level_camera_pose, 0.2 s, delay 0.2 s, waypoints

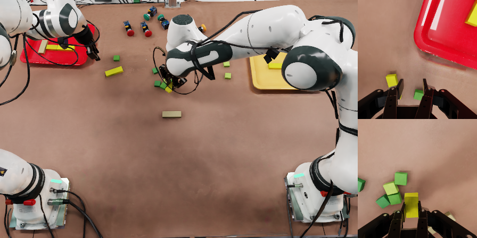R -46 966 597, -13 98 -13, 78 2 -62, 27. L -396 945 757, 13 99 -2, -26 5 96, 44. Camera 1016, -1 91 41, 100 1 0
R489741399487598487578502438027 L401736439513599498474505596044

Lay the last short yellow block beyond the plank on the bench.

R492740380496598482595499469000 L414733428501600499462501593043
